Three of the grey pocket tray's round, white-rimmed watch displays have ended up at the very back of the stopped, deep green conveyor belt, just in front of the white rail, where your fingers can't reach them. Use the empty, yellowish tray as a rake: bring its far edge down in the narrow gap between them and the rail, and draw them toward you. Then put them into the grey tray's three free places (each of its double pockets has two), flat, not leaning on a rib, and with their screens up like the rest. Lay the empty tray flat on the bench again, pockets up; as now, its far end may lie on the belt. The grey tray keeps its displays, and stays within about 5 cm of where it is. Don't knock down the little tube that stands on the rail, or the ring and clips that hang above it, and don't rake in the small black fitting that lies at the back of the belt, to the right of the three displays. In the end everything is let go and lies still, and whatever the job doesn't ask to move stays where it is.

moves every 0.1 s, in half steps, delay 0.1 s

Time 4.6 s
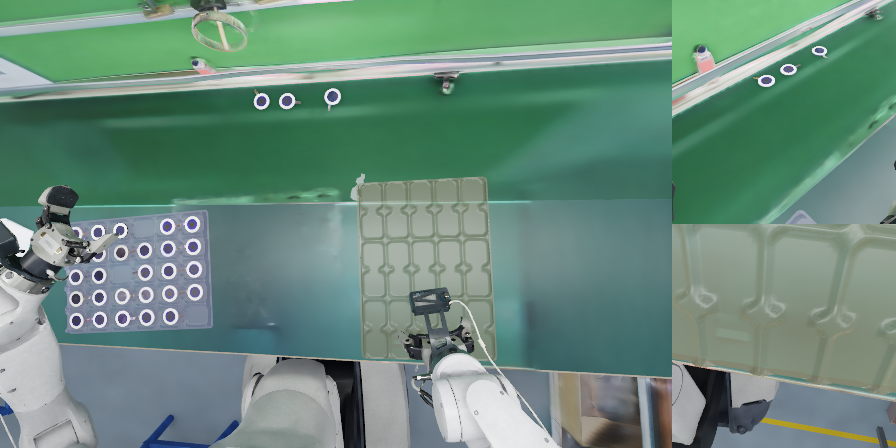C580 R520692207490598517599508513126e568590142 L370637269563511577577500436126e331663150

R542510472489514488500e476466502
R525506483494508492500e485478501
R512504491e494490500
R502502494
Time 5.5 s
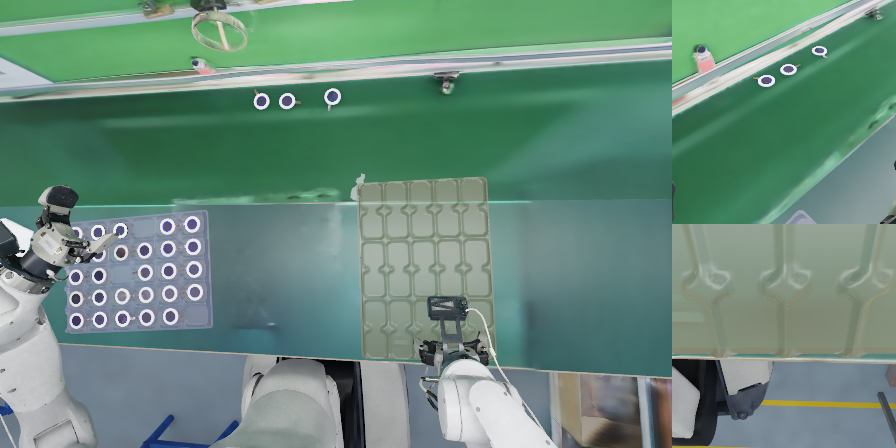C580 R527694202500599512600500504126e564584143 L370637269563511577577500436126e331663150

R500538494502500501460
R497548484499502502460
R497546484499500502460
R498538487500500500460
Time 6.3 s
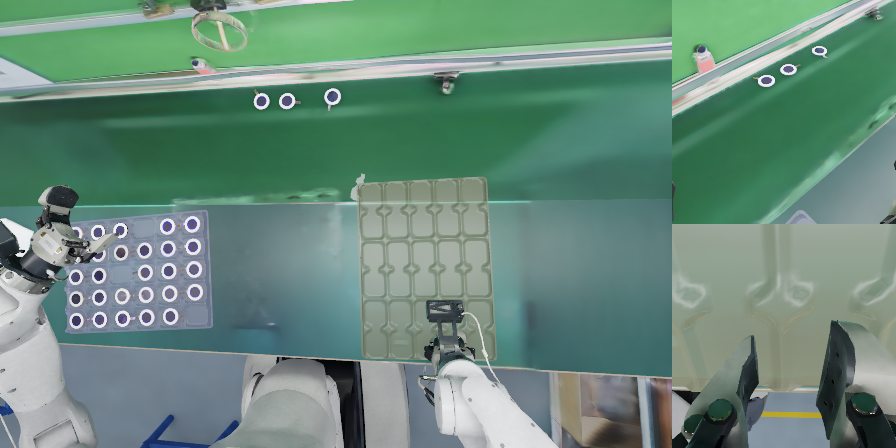C580 R527706199500599514600500503030e567589147 L370637269563511577577500436126e331663150

R498512495
R499512496
R500512494
R500512494
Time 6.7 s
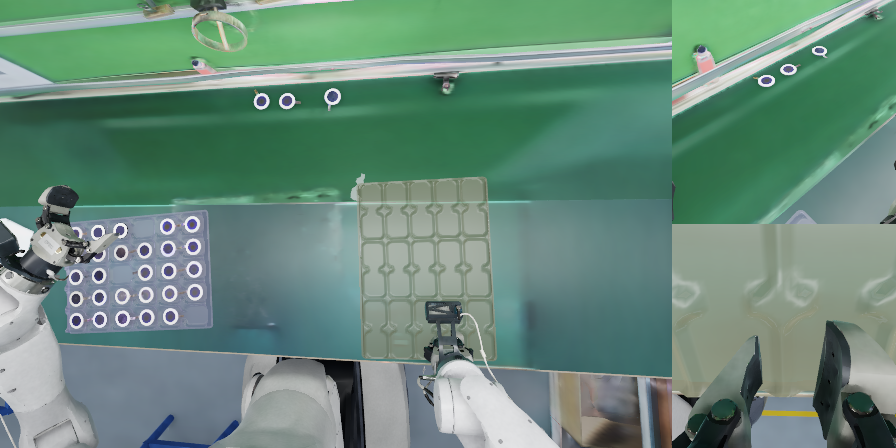C580 R527708198500599513600500503028e568590148 L370637269563511577577500436126e331663150

R498512495
R498508495
R497504497
hold
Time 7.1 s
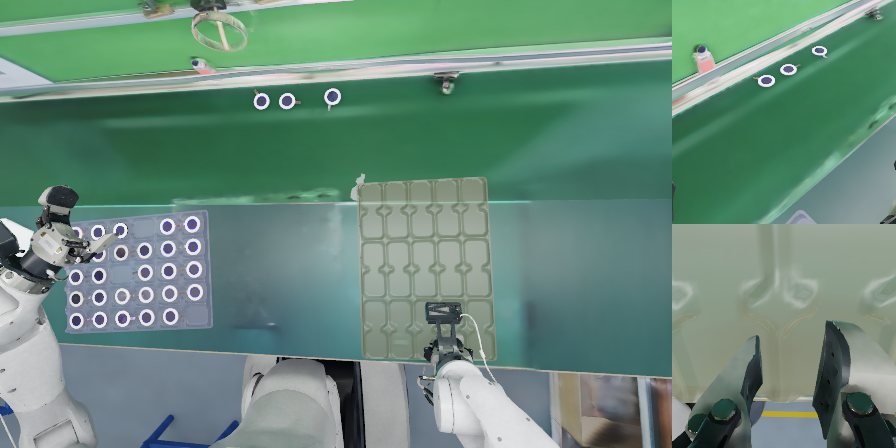C580 R527709198500599513600500503028e568591149 L370637269563511577577500436126e331663150

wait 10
R499504497500500500472
R499506497500500500472
R501506498500500500483
R499504497499500502495
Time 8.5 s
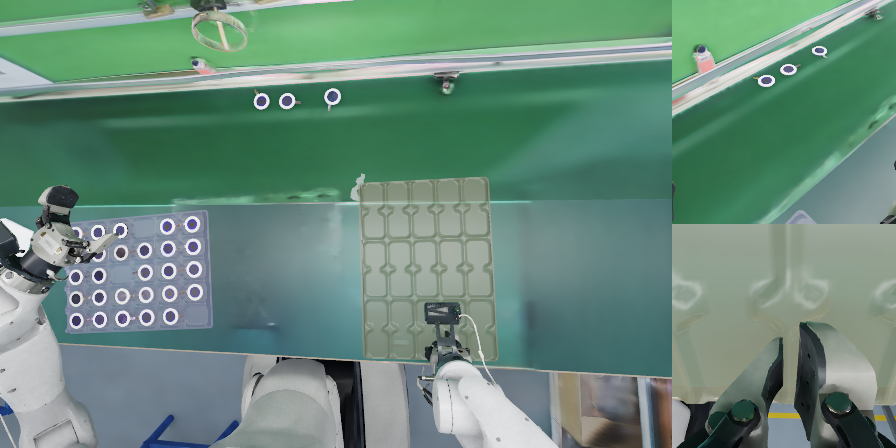C580 R527710198500599514600500504005e568591149 L370637269563511577577500436126e331663150

R499504497499500502495
R501504498500500500495
R501504498
R501504498
R501504498
R501504498
R501504498
R501504498
R501504498
R499504497
R499504497
R501504498
R501504498
R501504498
R499504497
R499484510497502501495
R499466521496502501495
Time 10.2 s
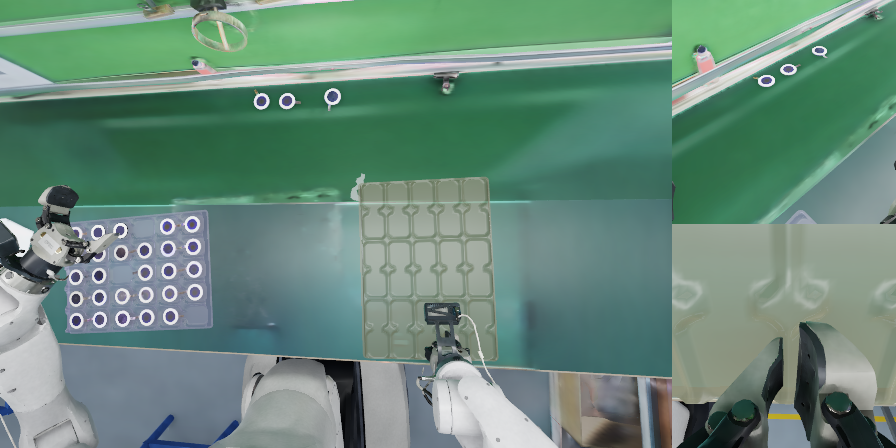C580 R527709198500599514600500504005e568591149 L370637269563511577577500436126e331663150

R493452538496500501495
R486446550496498499495
R470456555
R457468555498500499495
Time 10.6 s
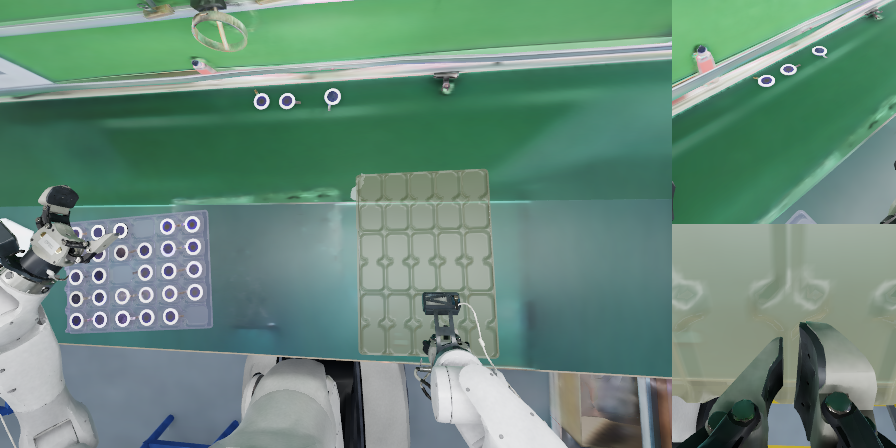C580 R525701203500600509600500503005e566589151 L370637269563511577577500436126e331663150

R447480547
R447484549497500501495
R444486546496500501495
R445486548
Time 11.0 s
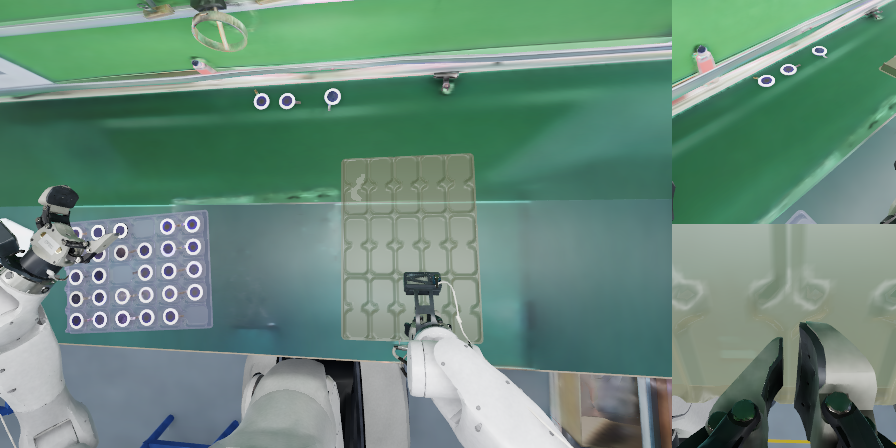C580 R515697212499600506600501502005e563589162 L370637269563511577577500436126e331663150

R444486546498498499495
R444486546496498499495e443476560
R443484548e438474556
R446484551498500499495
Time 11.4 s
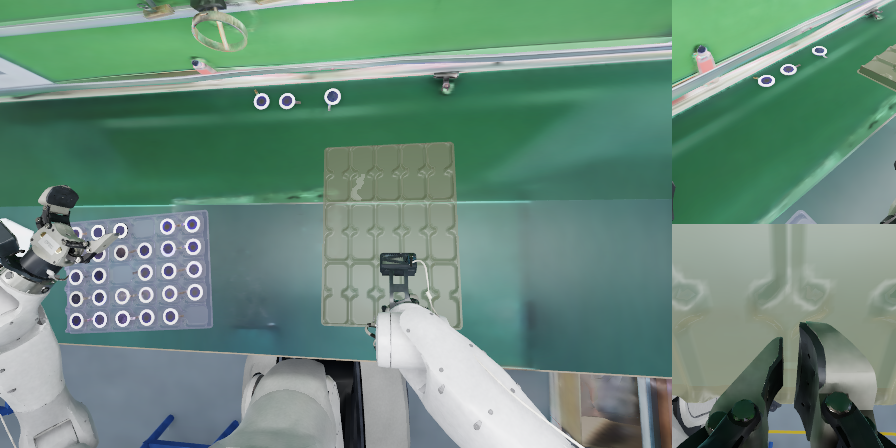C580 R503694220500600503600500502005e554587175 L370637269563511577577500436126e331663150

R445484548
R444486546497500501495
R444486546496500501495e435488541
R443486548e429488539
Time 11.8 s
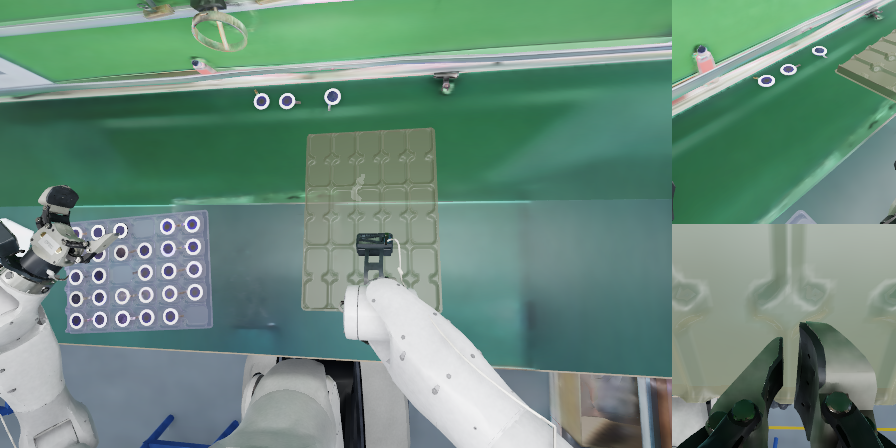C580 R492691229500600500600500502005e543585184 L370637269563511577577500436126e331663150

R445484548498500499495
R444484546
R443484548497500501495
R441484547496500501495
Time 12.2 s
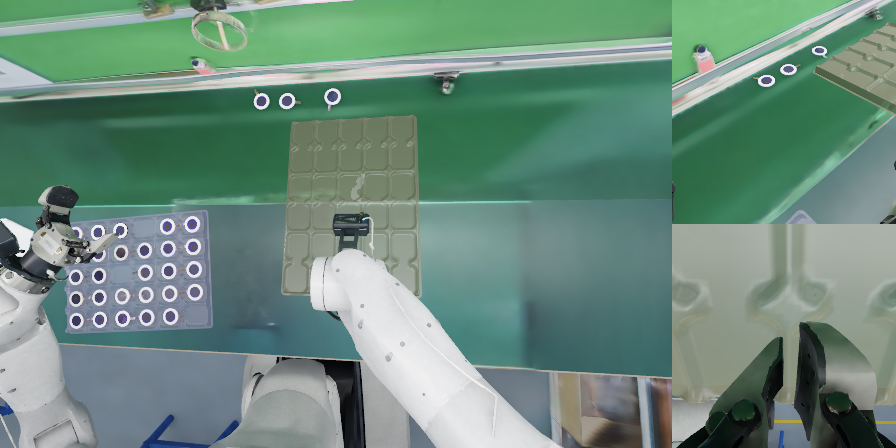C580 R482688237500600498600500501005e530584191 L370637269563511577577500436126e331663150

R441484547
R441484547497502501495e430508524
R442484545e429510521
R445486548498500499495
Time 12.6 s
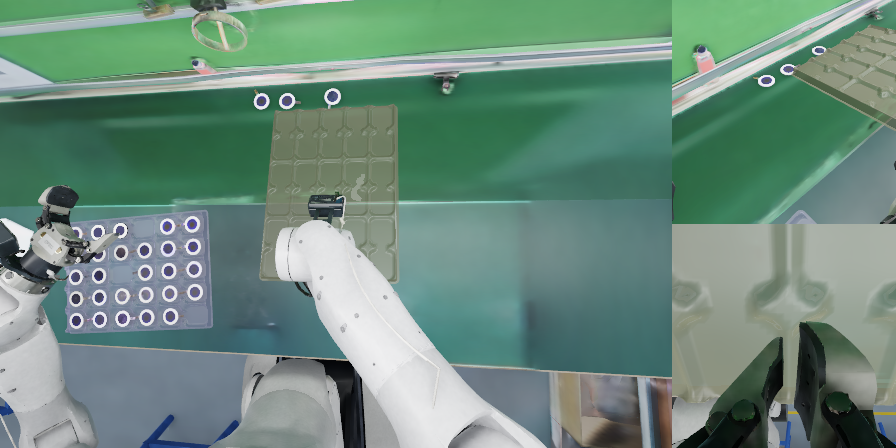C580 R470685245500600494600500501005e517586196 L370637269563511577577500436126e331663150

R445486548496500501495
R445486548
R467490533
R472492526499500502495
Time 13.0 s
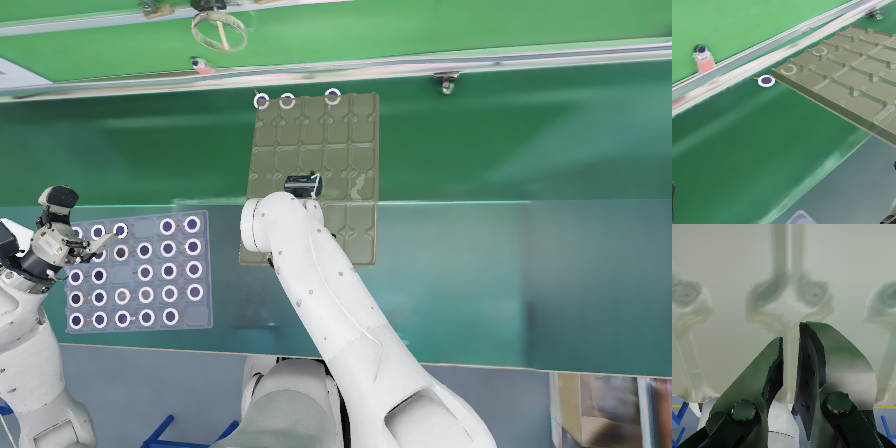C580 R460683253500600492600500501005e505590200 L370637269563511577577500436126e331663150

R469492527
R467492528498500499495
R478494520
R483494517
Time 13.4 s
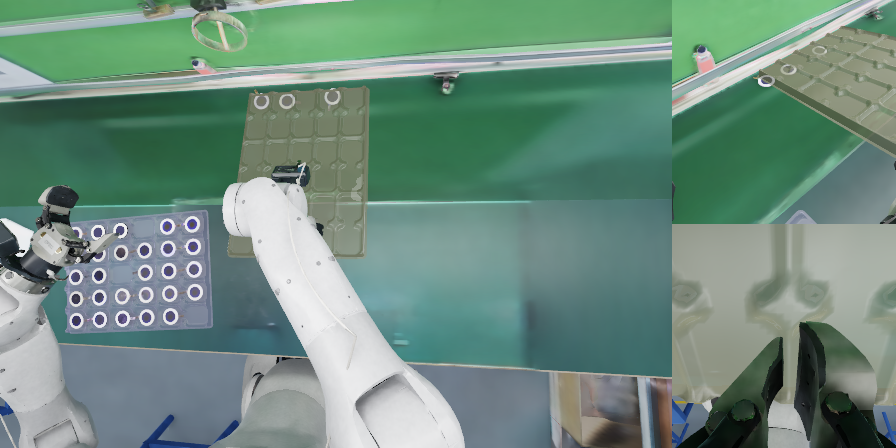C580 R454681257500600490600500501005e498595202 L370637269563511577577500436126e331663150

R486494516
R484496516
R487496512499502502495
R490496511
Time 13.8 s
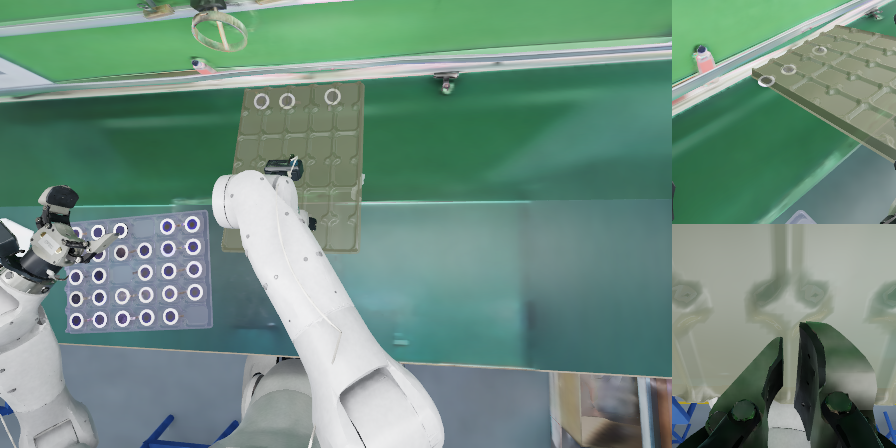C580 R451681260500599490600500500005e494597203 L370637269563511577577500436126e331663150

R492496512
R490498511
R490498509
R494498506
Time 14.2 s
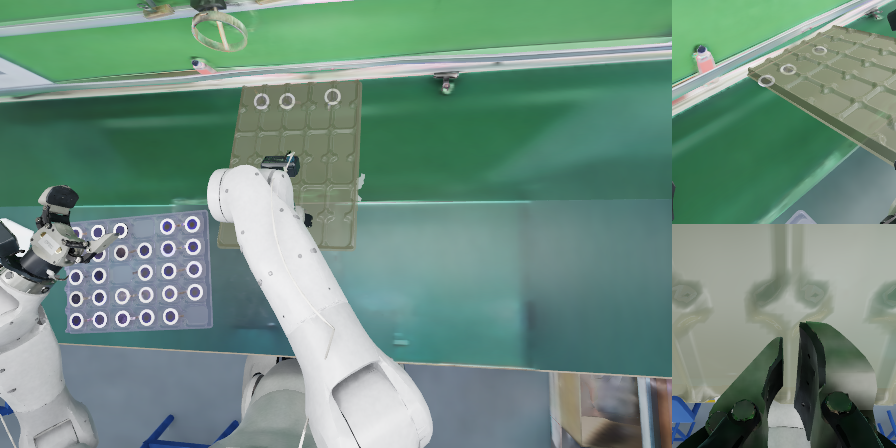C580 R449680261499599489600501500005e492600203 L370637269563511577577500436126e331663150

R499498504
hold
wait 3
R501510509498498499495
R502520511
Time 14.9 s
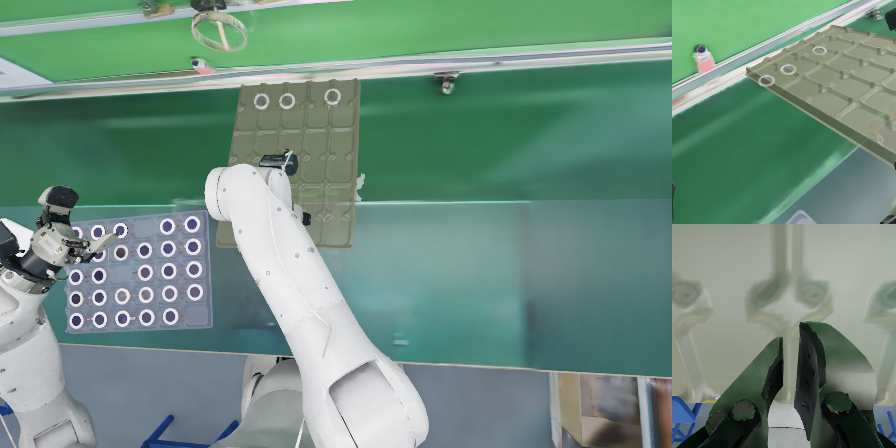C580 R449680262499599489600501500005e491601204 L370637269563511577577500436126e331663150

R500526511
R499520508
R500516506
R499514502
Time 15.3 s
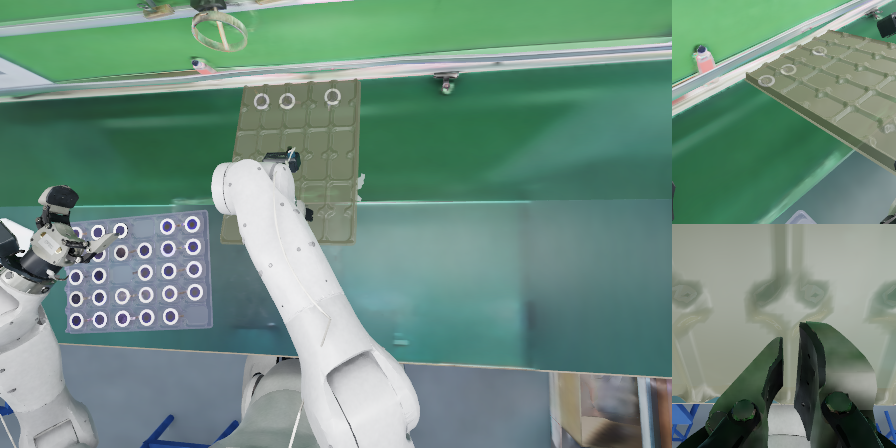C580 R449684264500599489600500500005e489605205 L370637269563511577577500436126e331663150

R499514502
R499512502
R499512502
R499512502
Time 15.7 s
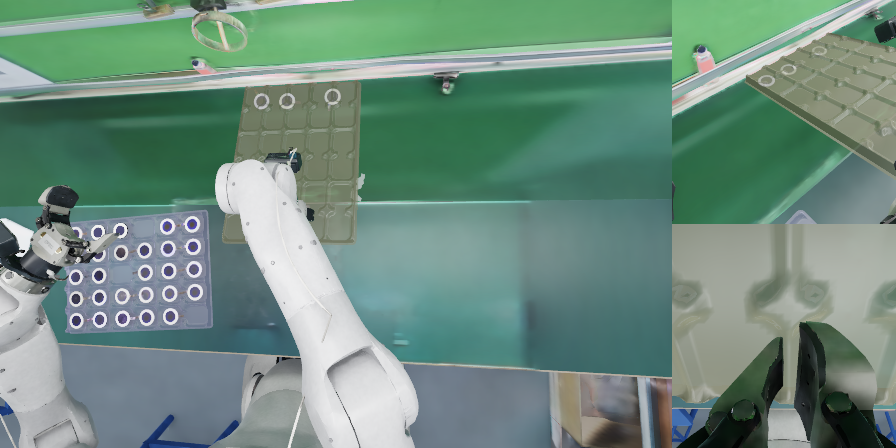C580 R449687264500599489600500500005e489607205 L370637269563511577577500436126e331663150

R500508500
R500504500
hold
hold
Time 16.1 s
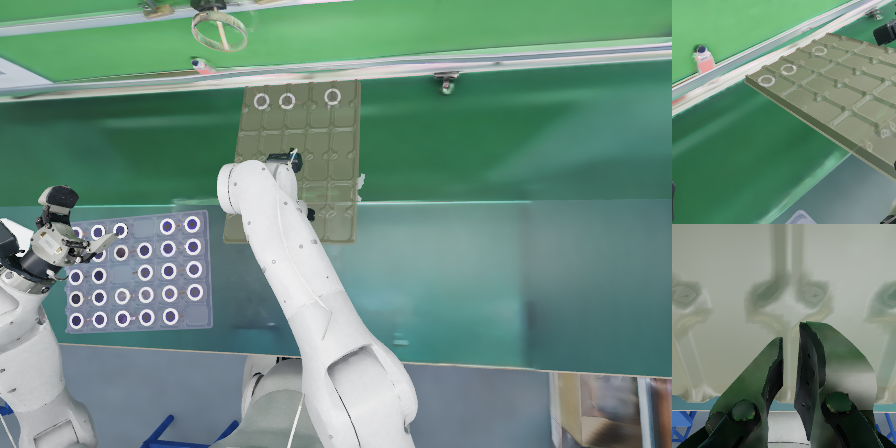C580 R449688264500599488600500501005e489608205 L370637269563511577577500436126e331663150

R500504500501500503508
R499506497
R496502475
R492500457
R488496438
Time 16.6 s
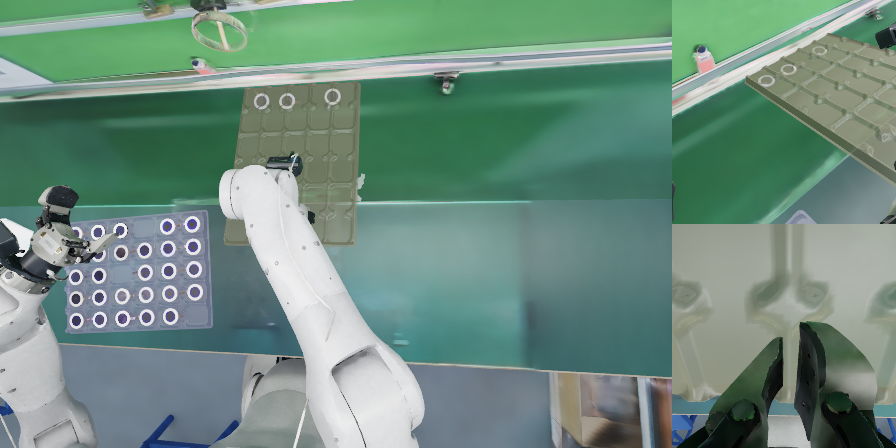C580 R448689262499599490600501500005e491605205 L370637269563511577577500436126e331663150

R486496431
R486498427
R486498427
R485498429e509460480
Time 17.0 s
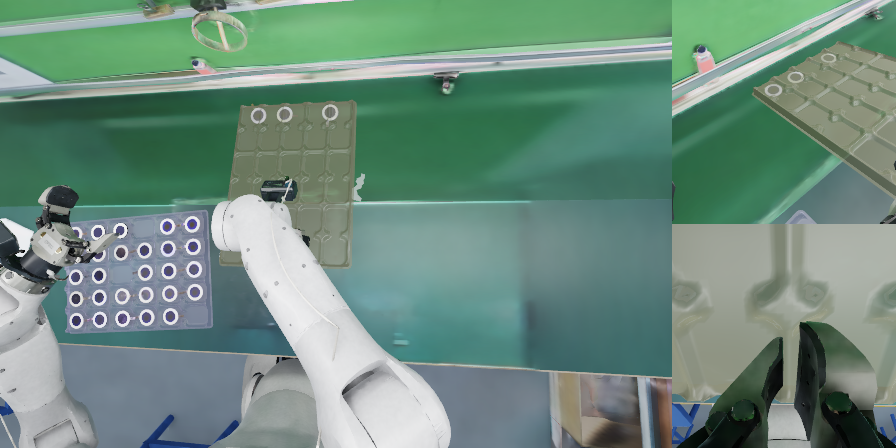C580 R446689249499599490600501500005e496596202 L370637269563511577577500436126e331663150

R485496429e504460478
R491498431
R489498430
R487498430
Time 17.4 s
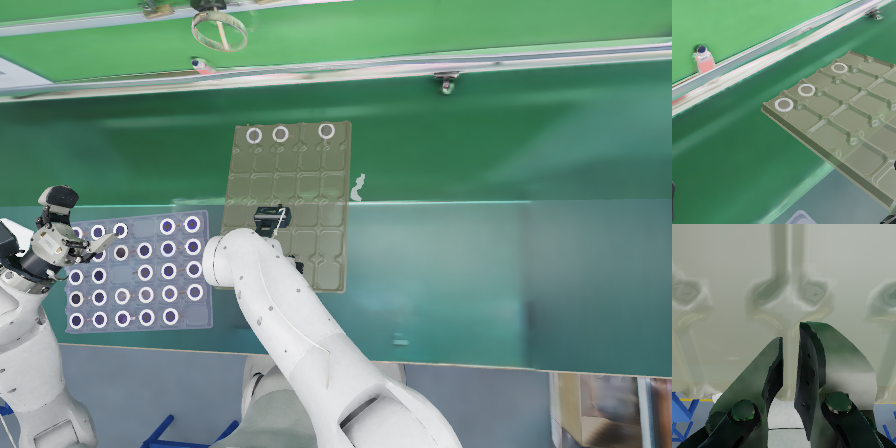C580 R443689236499599490600501500005e498589199 L370637269563511577577500436126e331663150

R487498430e488462473
R487498428e478458467
R492498433
R492500433
